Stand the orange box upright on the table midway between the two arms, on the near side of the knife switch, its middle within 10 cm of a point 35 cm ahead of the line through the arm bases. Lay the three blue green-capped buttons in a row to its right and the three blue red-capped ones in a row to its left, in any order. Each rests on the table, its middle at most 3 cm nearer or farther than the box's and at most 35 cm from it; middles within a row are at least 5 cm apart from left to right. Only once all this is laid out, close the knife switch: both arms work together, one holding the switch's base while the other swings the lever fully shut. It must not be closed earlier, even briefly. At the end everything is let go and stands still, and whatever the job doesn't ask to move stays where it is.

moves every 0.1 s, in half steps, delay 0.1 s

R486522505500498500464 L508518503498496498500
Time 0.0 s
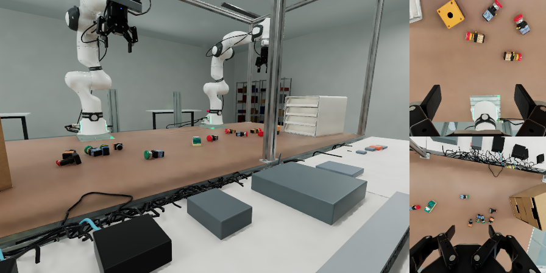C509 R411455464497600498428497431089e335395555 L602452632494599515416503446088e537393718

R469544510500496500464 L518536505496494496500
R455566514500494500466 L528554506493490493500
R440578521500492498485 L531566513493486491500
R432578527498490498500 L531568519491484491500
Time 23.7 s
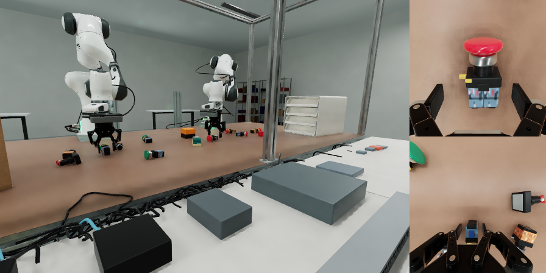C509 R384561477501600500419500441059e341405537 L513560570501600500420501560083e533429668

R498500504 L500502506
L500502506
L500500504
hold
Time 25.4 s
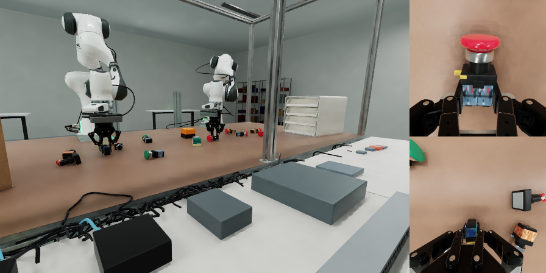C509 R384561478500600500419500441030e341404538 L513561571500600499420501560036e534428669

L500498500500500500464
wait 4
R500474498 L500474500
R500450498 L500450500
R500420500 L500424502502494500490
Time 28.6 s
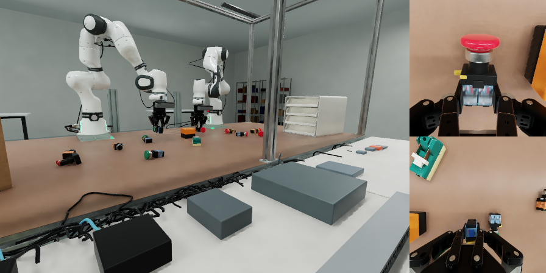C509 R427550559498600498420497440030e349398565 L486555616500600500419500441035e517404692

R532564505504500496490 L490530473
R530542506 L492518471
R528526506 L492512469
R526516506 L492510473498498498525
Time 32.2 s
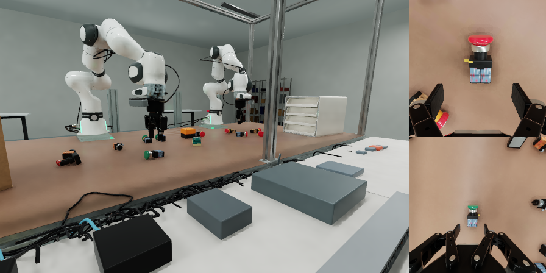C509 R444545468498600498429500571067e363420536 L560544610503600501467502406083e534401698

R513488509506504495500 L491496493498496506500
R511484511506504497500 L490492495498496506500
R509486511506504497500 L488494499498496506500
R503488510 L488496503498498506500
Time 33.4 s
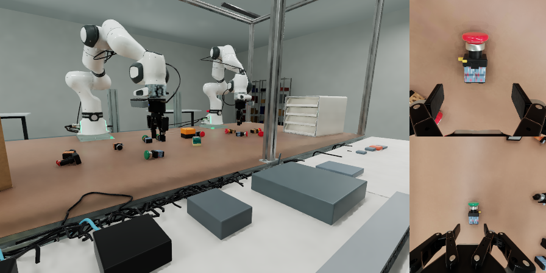C509 R446544469500600501432500573067e364421535 L559545609500600499469500405083e534402696

L500496506
L498496504
hold
hold
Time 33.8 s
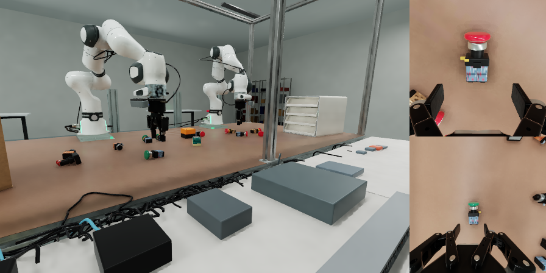C509 R446544469500600501431499573067e364421535 L559544609500600499469499405083e534401697

hold
hold
hold
hold
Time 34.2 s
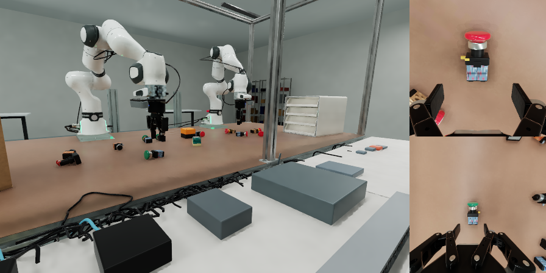C509 R446545470500600501431499573067e364421535 L559544610500600499469499405083e534401697

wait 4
R504524498 L500526498
R504544496 L500546500
R504544496 L500548500
R506554495 L500558498
R509556493 L500560494
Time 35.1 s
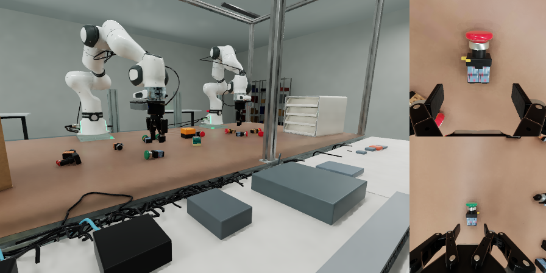C509 R445548470500600501431499573067e364422535 L559548611500600499469499405083e534402696

R511556493 L501558490
R511552493 L501554490
R511546493 L501548490
R513540491 L501542488
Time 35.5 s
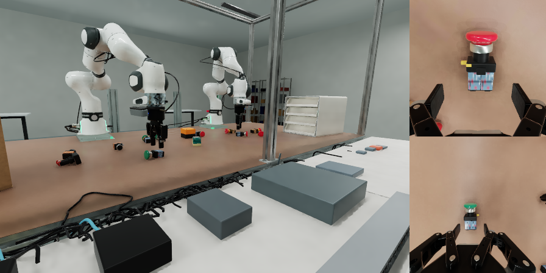C509 R445554471500600501431499573067e365424534 L558554611500600499469499405083e535405692

R513528491 L501532486
R513526491 L501530486
R513528489 L501530484
R513530489 L503532484
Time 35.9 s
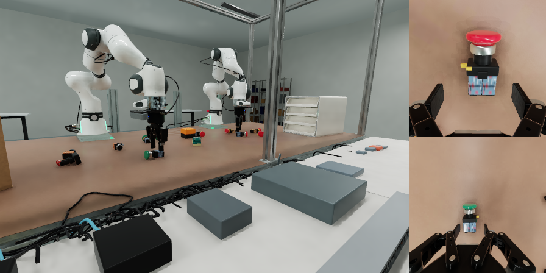C509 R444556471500600501431499573067e366425533 L558556611500600499469499405083e536406691

R513532489 L503532484
R515528491 L503528484
R515522491 L503524484
R515518489 L503520482
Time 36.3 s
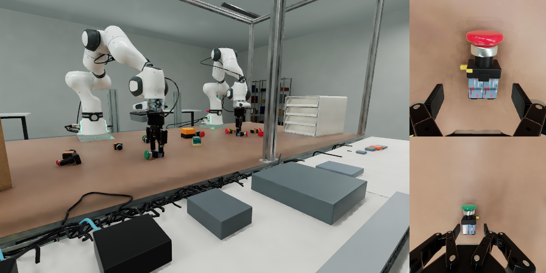C509 R444558471500600501431499573067e367426533 L558558612500600499469499405083e536407690

R515514489 L503518482
R515514489 L503516482
R515514489 L503516482
R515514489 L503516484
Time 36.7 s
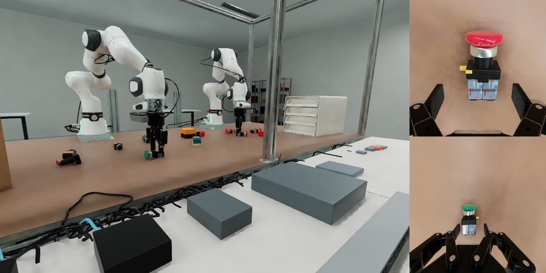C509 R444559471500600501431499573067e367427533 L558559611500600499469499405083e536407689

R513512491 L501514488
R509508493 L500508494
R504502496
L498496502
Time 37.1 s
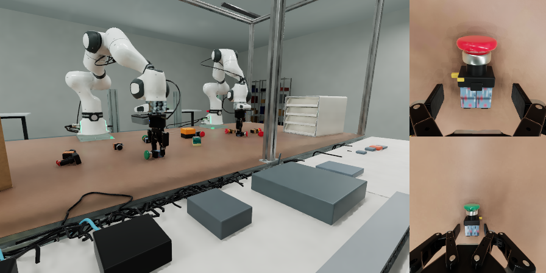C509 R446561469500600500431500573067e368429532 L559561609500600499469499405083e537409686

R498496502 L498494504
R496496504 L498494504
R496496504 L498494504
R496496504 L498494504
R496496504 L498494504
R496496504 L498494504
R496496504 L498494504
R496496504 L500494504
R496496504500500500460 L500494506500500500460
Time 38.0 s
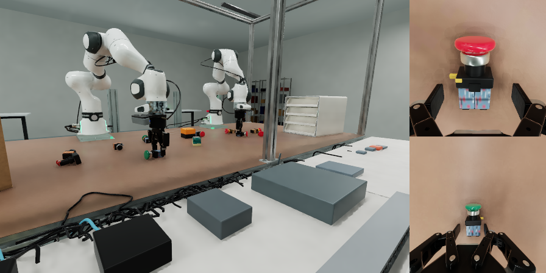C509 R447561469500600500431500573067e368429532 L559561609500600499469499405083e537409686

R496496504500500500460 L500494506500500500460
R496496504500500500460 L500494506502500500460
R496496504500500500460 L499496508502500500460
R496498504500500500465 L500498506502500500460
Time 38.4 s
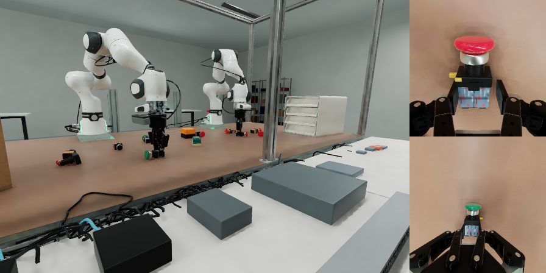C509 R447561469500600500431500573036e368429532 L559561609500600499469499405043e537409687

R496498504500500500465 L500500504500500500460
R496498504500500500465 L502502504500500500464
L502502504500500500464
L502500500500500500464
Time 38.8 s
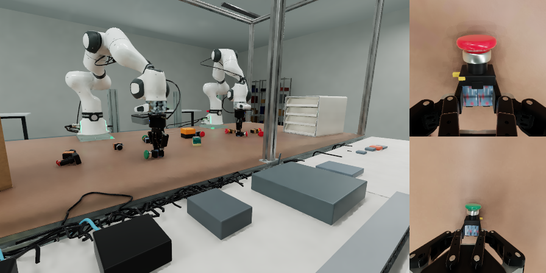C509 R446561469500600500431500573036e368429532 L558561609500600500469500405035e537409687

hold
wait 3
R502476498 L502476500
R502450498 L502452500
R502418500500494500490 L500422502500502500490
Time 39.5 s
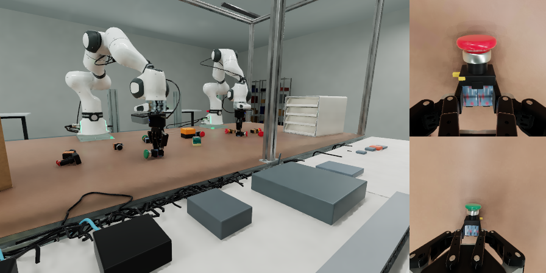C509 R446559469500600500431500573036e367427532 L558560609500600500469500405035e536408688

R498396506500488502490 L500400504500506500490
R493388534502474502490 L473384512498518500490
R491388559502460502490 L446378520498528498490
R488420603502452502490 L403408530500534498490
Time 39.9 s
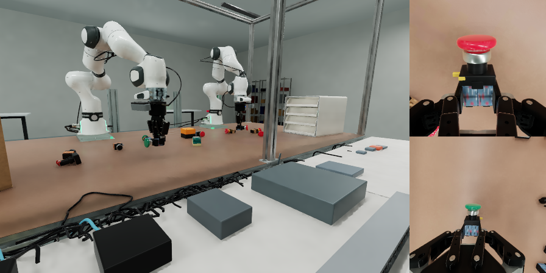C509 R447545470501600500426501567036e364421536 L558547609500600500464499407035e534403695

R485448635500448502490 L371440538500536498490
R481478657500448504490 L354472542500536498490
R481494663498448502490 L352492544500534496490
R481498659496448502490 L358500543500534496490
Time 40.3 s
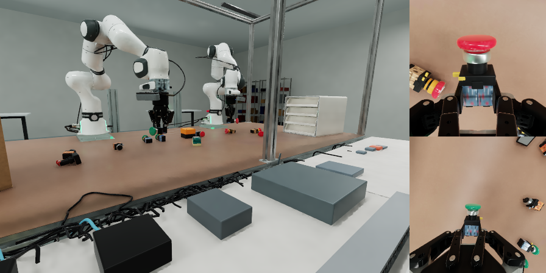C509 R447537489501600503411499546036e359411544 L539537614498600500449499414035e528396706

R481498653494448500490 L361500535498532496490
R482494649492448499490 L363504531496532496490
R484492647492448499490 L363506529494534496490
R486490647492448499490 L386534521494532496490
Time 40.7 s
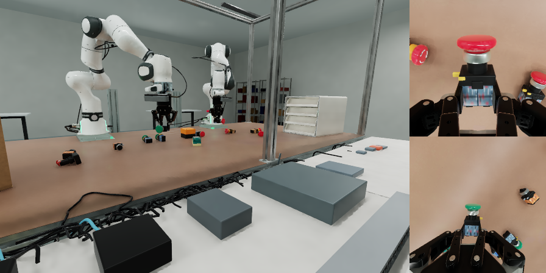C509 R445538518500600503402499519036e355404554 L513539622498600502432500427035e522395710

R488490648494448500490 L409558515494532496490
R492490646494448498490 L448580504494526496490
R494490644494446498490 L475600492496522496490
R496490644492446497490 L489602483498514496490
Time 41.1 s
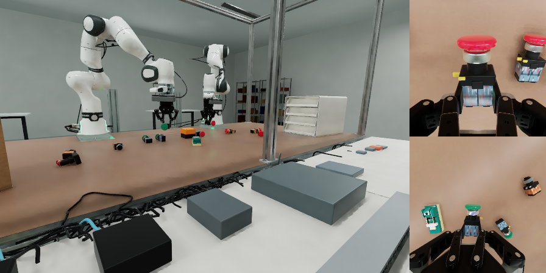C509 R443538539499600503400499497036e352400561 L502544626499600500423499436035e520395708

R496490644492446497490 L494598477500508498490
R498494644494446496490 L496584474
R500496643494446496490 L494568469
R502520621494446496490 L493546467
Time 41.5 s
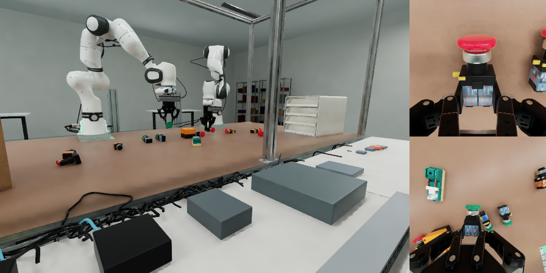C509 R441538567498600503406499467036e350398567 L503557628499600501420500440035e520400699

R506544601494446496490 L491528467
R511570563496452496490 L491518467
R517592536498460496490 L490512469
R523598514500474496490 L492512471496500498525
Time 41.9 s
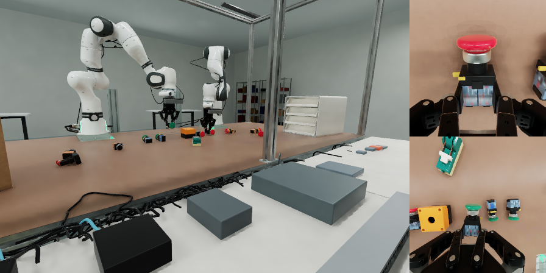C509 R439543579499600500415499447036e352399570 L503559627499600501420500440035e520402696

R526596504500486498490 L492512471496500498525
R528580500500492498490 L492514475496500498525
R532562503 L493514483498498498519
R536538505 L497490492500500498505
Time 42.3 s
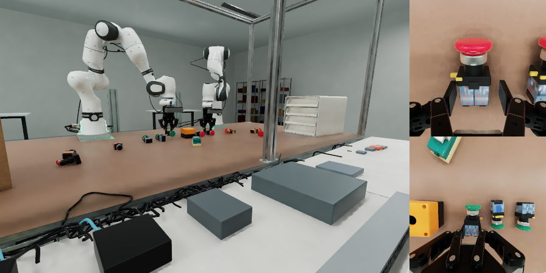C509 R437556579498600500420499440036e360404567 L502560625500600499420500440058e520402694

R538520505 L498462498
R536508503 L502430502
R534504503 L503404508
R532504503498502496526 L511372513500512500500
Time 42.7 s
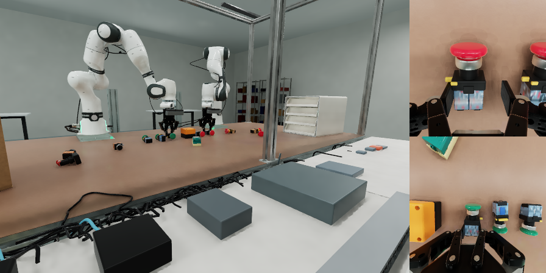C509 R438559580498600501420499439036e363406566 L501557622501600499420500440060e520401696

R532504503498502496526 L520352520500520502500
R528506502498502496526 L556360523502530502521
R520508504500502498516 L588380529502534502521
R510482505 L616420532502532502520
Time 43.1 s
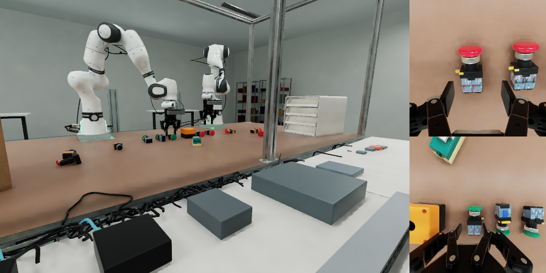C509 R441559580500600500420500440060e363406566 L505542620502600499415501448067e521397705

R502456502 L628454535502530504507
R498420502502502502500 L631478537502528504500
R490390501502504502500 L627488537504528504500
R491360491508514505500 L622488534502528506500
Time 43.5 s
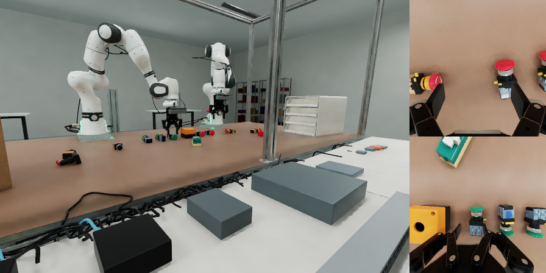C509 R444556580501600500419501441062e363406566 L525536620503600499408502462081e524394712

R493340483509520507500 L618486530502530506500
R518358457513526509460 L616484526502530506500
R543384439515528509460 L617484522502528506500
R570430423517526507460 L615484515502528506500
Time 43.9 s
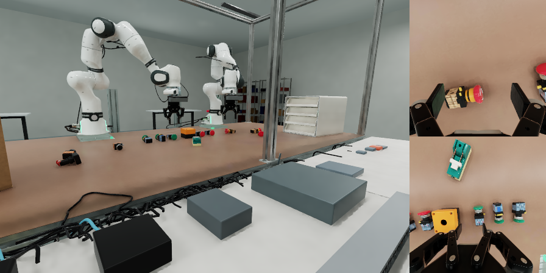C509 R449534576499600504411501454041e354400567 L549536622504600499403503477081e529394712

R591468419521526508472 L614488509501528508500
R603494418523524508489 L614492505503528508500
R613508421523524510494 L614496501503528508500
R619514423525524508500 L614500499503530508500
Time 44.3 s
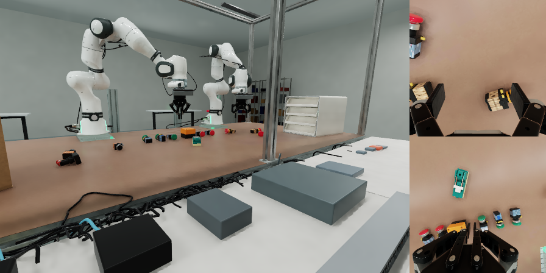C509 R460529563499600509406502465013e358403563 L566534623504600499401504489081e532395712

R622512426525526508500 L615502497501530510500
R609520439525528508500 L611518495501532510500
R594526450523528508500 L607532495501534510500
R569540471522524506500 L573550494501530510500
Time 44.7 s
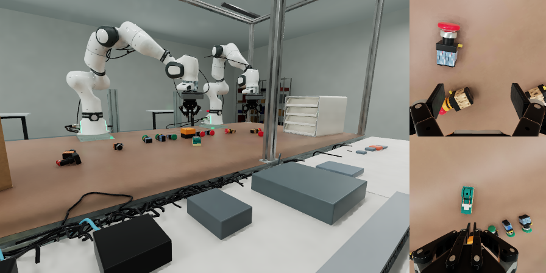C509 R478533548497598517402501480013e371417553 L589536624505600500400505506081e539398706

R549550488520520504500 L543562493499526510500
R528532504516512503500 L511548491499518510500
R513510511514506503500 L495526490497510508500
R507490515510504501500 L487504489495506508500
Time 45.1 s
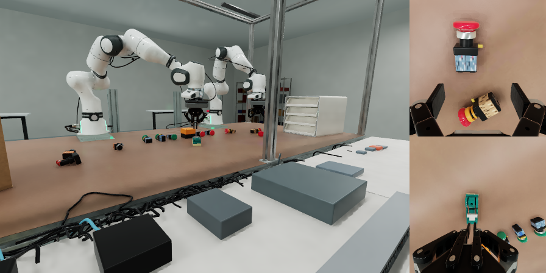C509 R484542544497598522401500488013e377426549 L596545624504600502401503516081e544402700

R503476516510502501500 L485490491493504507500
R499474518508502501500 L485486493493504507500
R496476520510500501500 L482486495493502507500
R497480516508500501500 L484488497495502508500
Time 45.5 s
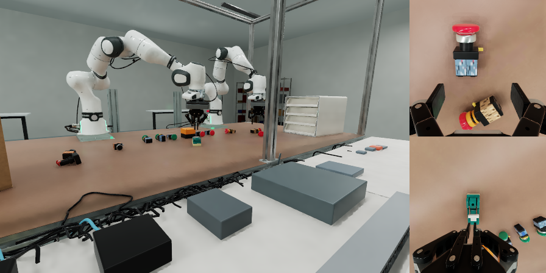C509 R485542545497597523401500489013e378428549 L596545623503600501401503517081e545403699

R495484510 L490488501496500506500
R494490505 L494488503
R494494503 L497490508
R494498502 L495492508
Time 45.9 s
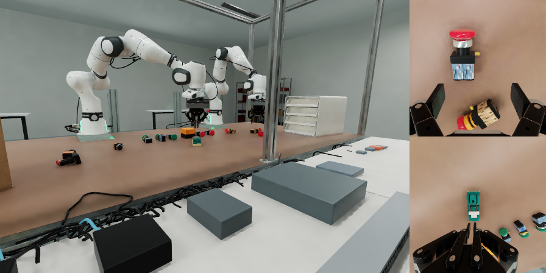C509 R485539546497597526401500490013e378427549 L595544621500600499402501517081e545403699

R494502500 L493496509
R494502500 L491500509
R494502500 L493502507
R494502500 L496502506
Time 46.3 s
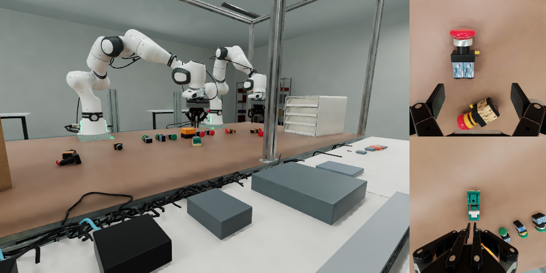C509 R485539546497596526401500489013e378427549 L594543622500600499402500517081e545402700

R496500500
hold
hold
hold
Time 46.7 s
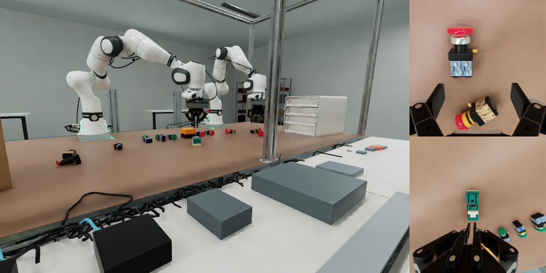C509 R484540546496596526401499489013e378427549 L594543623500600499402500517081e544402700

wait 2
R504502498
R504502498
R504502498 L519510491
R502502498 L536520483500502500500
L542542479
L546560478
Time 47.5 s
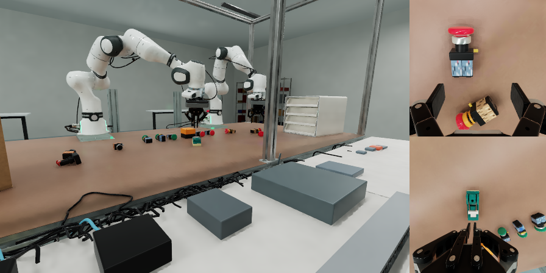C509 R484539546497596526401500489013e377427549 L595543623500600499402500517081e545402700

L538564477
L530572474
L524568476
L520560476
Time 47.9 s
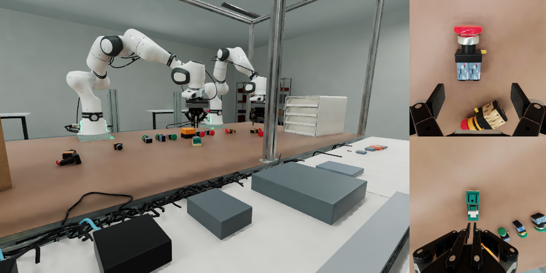C509 R484539546497596526401500489013e377427549 L598549623499600500402499517081e547405697

L518554477
L518546477
L516542477
L516542479
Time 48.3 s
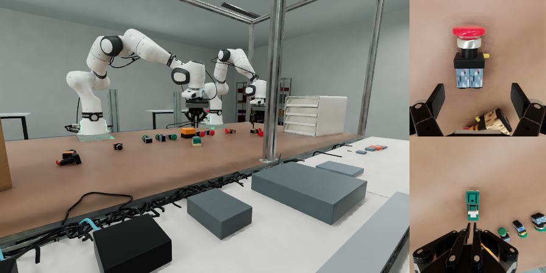C509 R484539546497596526401500489013e377427549 L598554622499600500402499517081e549408694

L516542479
L516544479
L516540479
L516534479
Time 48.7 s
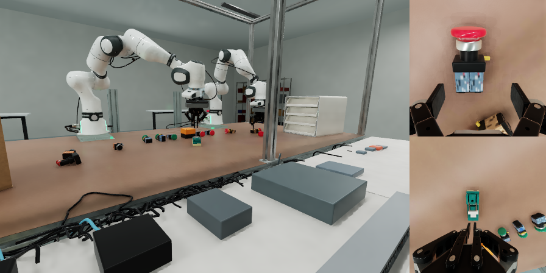C509 R484539546497596526401500489013e377427549 L598557622500600500402500517081e550409692

L516530479
L516526481
L516524481
L513522485
